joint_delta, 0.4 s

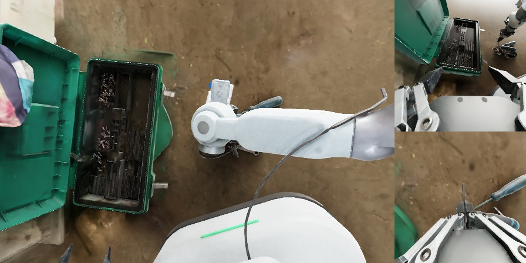R joints -31 63 -51 85 117 7 69, 358 -96 51, 18 -10 -98, -47 -88 1, 4. L joints 154 -67 -62 -124 -26 -11 23, 127 332 294, 72 -26 -64, -34 -94 0, 101. Camera 284 -100 849, 4 14 -99, -34 -93 -15

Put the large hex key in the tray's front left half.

R522472531614548499556496
